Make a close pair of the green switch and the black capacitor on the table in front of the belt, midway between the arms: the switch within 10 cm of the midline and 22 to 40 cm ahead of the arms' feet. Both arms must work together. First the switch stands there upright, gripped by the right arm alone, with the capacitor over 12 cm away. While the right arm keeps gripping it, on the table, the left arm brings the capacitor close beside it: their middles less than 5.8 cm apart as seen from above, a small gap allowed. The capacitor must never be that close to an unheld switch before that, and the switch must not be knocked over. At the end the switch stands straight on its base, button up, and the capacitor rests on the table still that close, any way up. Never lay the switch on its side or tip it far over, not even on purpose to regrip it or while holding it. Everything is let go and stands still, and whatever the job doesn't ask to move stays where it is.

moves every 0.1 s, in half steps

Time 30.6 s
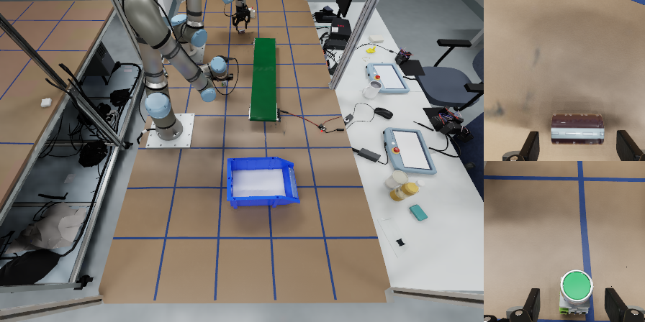C561 R466739530499580560600500502064 L495743681500600500407500464074

R504508508 L498538494
R504508508 L498530496
R504506506 L500522496
R502506506 L500514496
R502506506 L500510496
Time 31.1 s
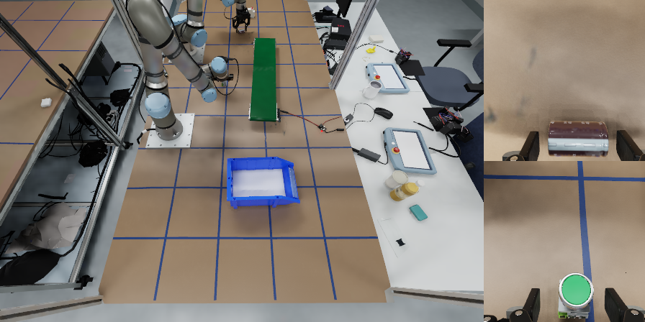C561 R467740531499580560600500502064 L495747681500600500407500464074

R502506506 L500506496
R502506506 L500504496498500500460
R504506504 L498504496498500500460
R504506504 L498504496498500500460
R504506504 L498502498
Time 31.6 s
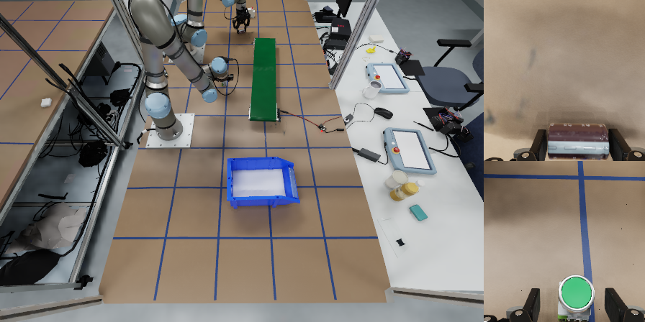C561 R467741532499580560600500502064 L495747681500600500407500464057

R504506504500502500460 L498502498500500500460
R502504506500502500460 L498500500500500500460
R502504504500500500460 L498492498500500500460
R502502504 L496482498500500500460
R502502502498500500460 L496482498
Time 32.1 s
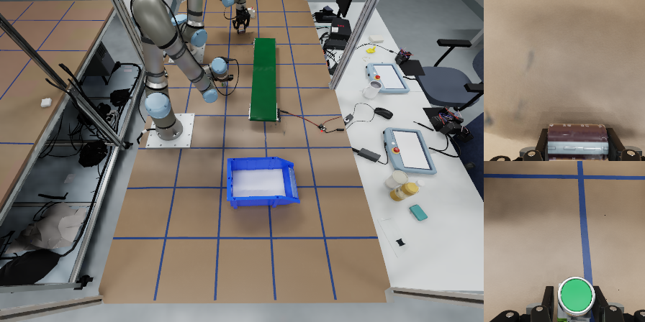C561 R467742533499580560600500501034 L495747680500600499407500464053

R502500502498500500461 L494476498
R502500500498500500469 L492476496
R502500500500500500469 L490476496
R502500498500500500469 L488478494
L488480494
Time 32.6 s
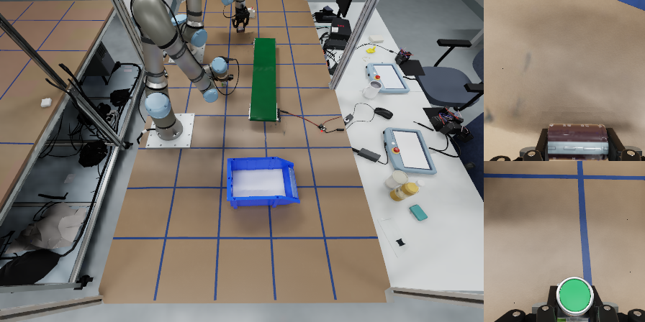C561 R467742533499580560600500502030 L494744679500600499407500464053

L488480494
L488482496
L488484496
L490486496
L490486496
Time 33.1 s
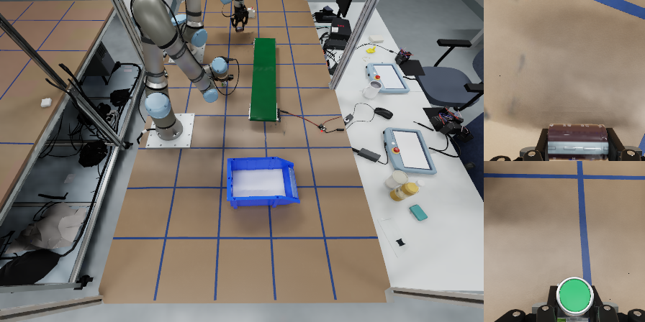C561 R467742533499580560600500502030 L492742678500600499407500464053

L492488496
L492488496
L492490498
L494490498
L494492500
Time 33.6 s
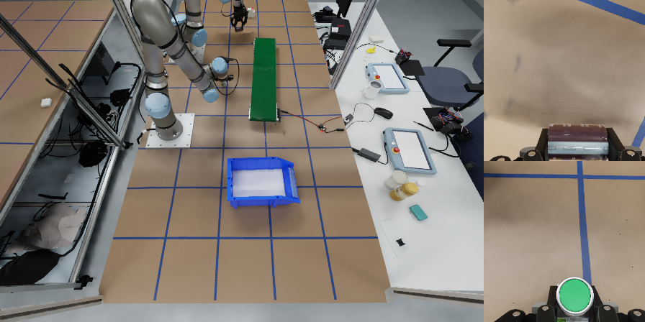C561 R467742533499580560600500502030 L491741677500600499407500464053

L496492500
L496492500
L496492498
L494492498
L494492498
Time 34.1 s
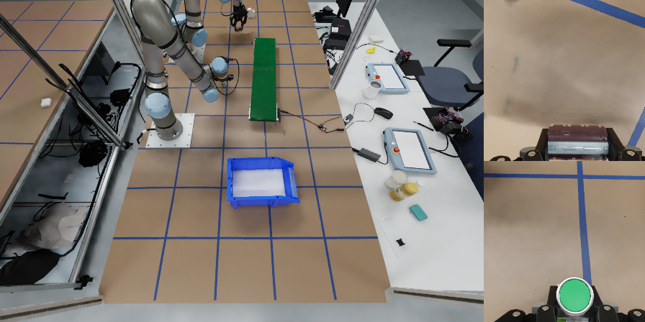C561 R467742533499580560600500502030 L490740677500600499407500464053

L494492498
L494492500
L496492500
L496492500
L496492500
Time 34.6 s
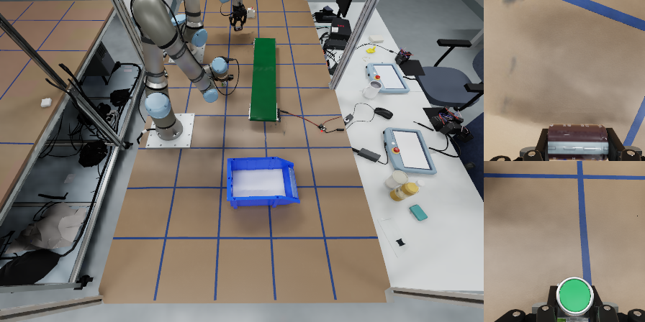C561 R467742533499580560600500502030 L489739677500600499407500464053

L498494500
L498494502
L500496502
L500496502
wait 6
L508502488
L523506450496504496490
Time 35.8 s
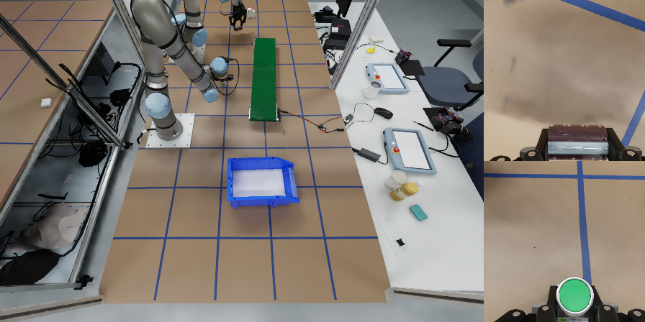C561 R467742533499580560600500502030 L489738676500600500407500464053

L546510389492508492490
L566516315488514486490
L575518239482520482490
L560516275484516484490
L547516225478520484490
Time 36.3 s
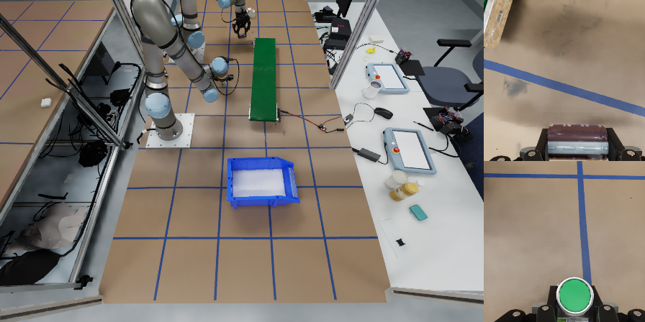C561 R467742533499580560600500502030 L498740650506600493405504470053

L528512293482514488490
L511512236476518488490
L502508298482514490490
L479508236474520490490
L476504296480516494490
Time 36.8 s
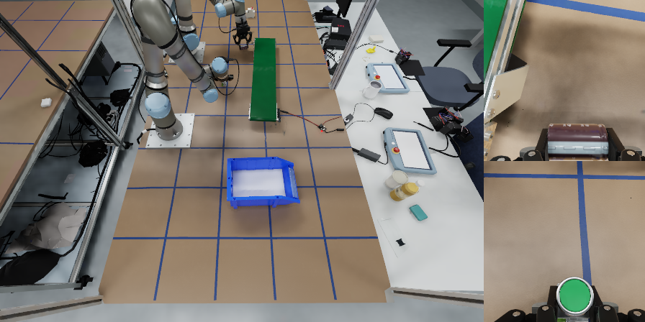C561 R467742533499580560600500502030 L500742615511598482403507478053

L447504241472520497490
L452502301478516498490
L417500258472520499490
L383498234470522503490
L398496284474518502490
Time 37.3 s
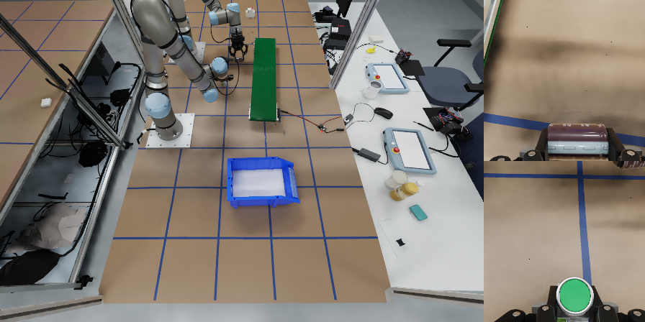C561 R467742533499580560600500502030 L491742580510594468401506487053

L372494278472520505490
L362492299474520506490
L361492319476520508490
L381494356480516508490
L414496404486512506490
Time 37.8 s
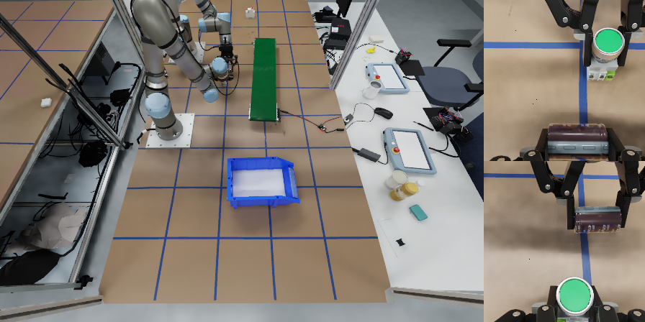C561 R467742533499580560600500502030 L472741551503590456400501496053

L447496443492508504490
L471498471496504502490
L486498486
L492500492
L496500496
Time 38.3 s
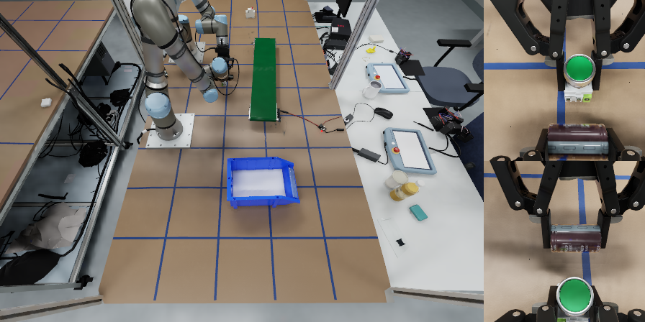C561 R467742533499580560600500502030 L467741546501588453400500498053

hold
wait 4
L500508492
L500516484
L500524474
L499530470
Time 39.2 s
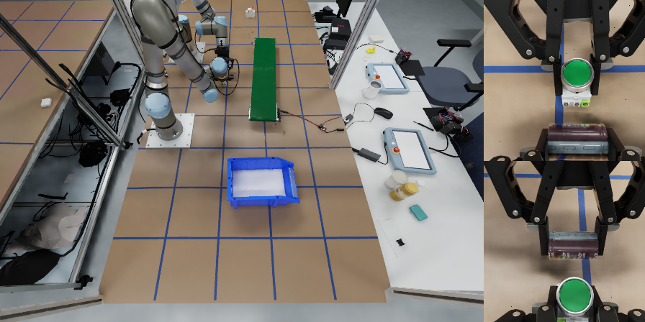C561 R467742533499580560600500502030 L467743544500588453400500498053

L499526472
L502522480
L502518486
L502512492
L502508496
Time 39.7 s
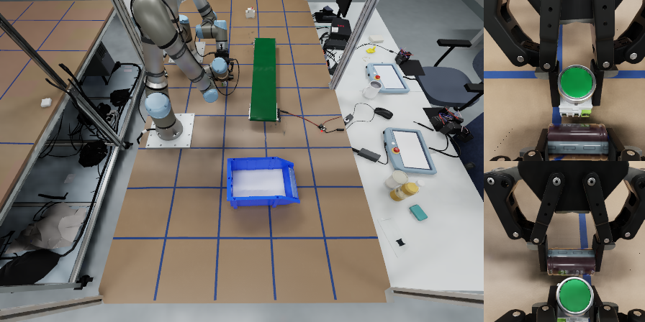C561 R467742533499580560600500502030 L466746541500588453400500498053

L502506498
L502504500
L502502500500500500517
L502500500500500500517
L502500500500500500517
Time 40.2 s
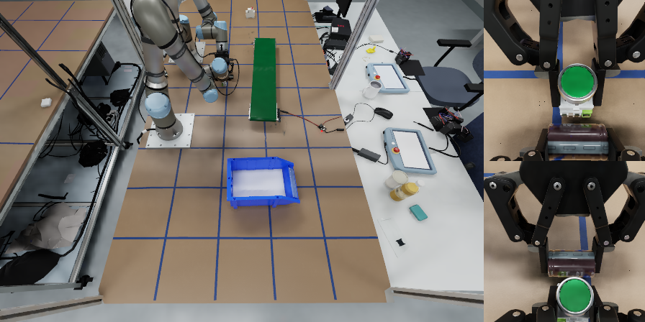C561 R467742533499580560600500502030 L466747541500588453400500498054

L502498500500500500517
L500488506500500500533
L500478512500500500518
L500468518500500500517
L500462522500500500517
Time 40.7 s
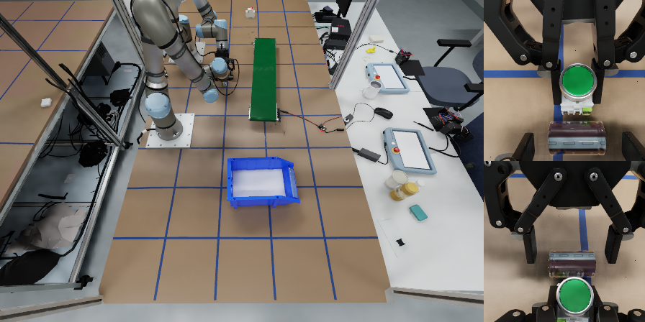C561 R467742533499580560600500502030 L467745542500588453400500499085

R500500502500500500535 L500458522500500500505
R500500502500500500535 L498458524
R500500502500500500535 L498458522
R500500502500500500535 L498468518
R500490494500500500540 L500470516
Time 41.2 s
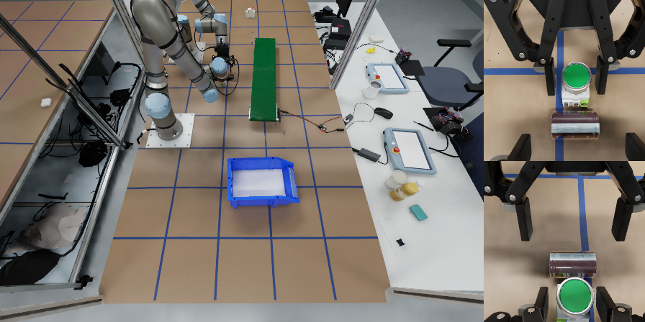C561 R467742533499580560600500502057 L467739545500588453400500499087

R502480486500500500538 L500472514
R502472478500500500523 L500472514
R501466472500500500522 L500472514
R499462470500500500518 L500472516
R499462470500500500507 L500472516
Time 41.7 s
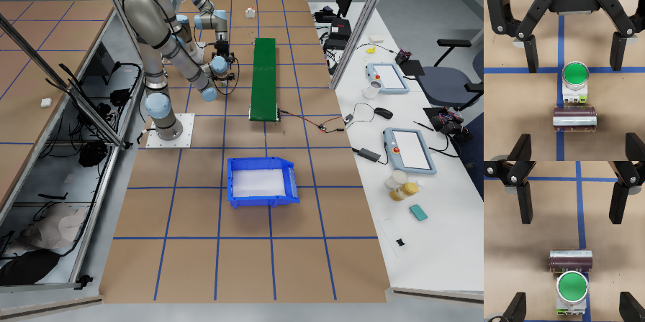C561 R467738530499580560600500502087 L467735547500588453400500499087

R499460470 L500470516
R499462470 L498470516
R498470476 L498478512
R498480484 L498484508
R498488490 L500492504
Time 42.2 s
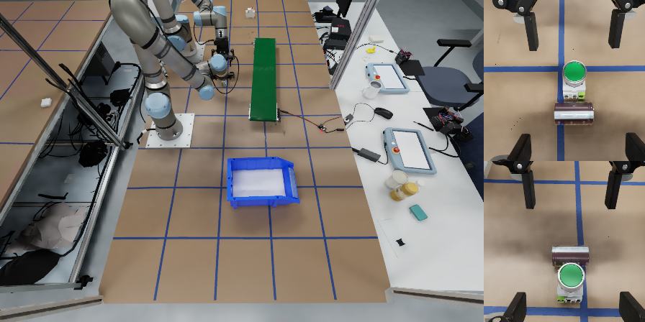C561 R467733527499580560600500502087 L466731549500588453400500499087

R498494494 L500496502
R500498496
hold
hold
hold
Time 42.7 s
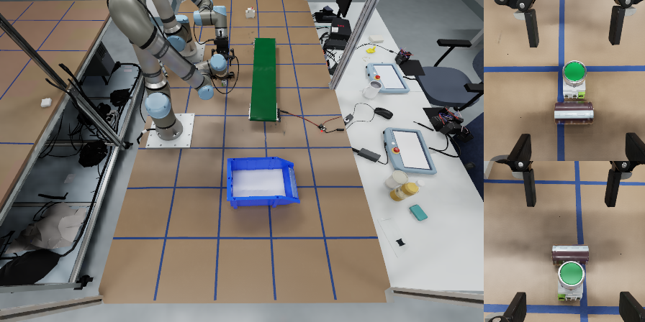C561 R467732526499580560600500502087 L467731549500588453400500499087

hold
hold
hold
hold
hold
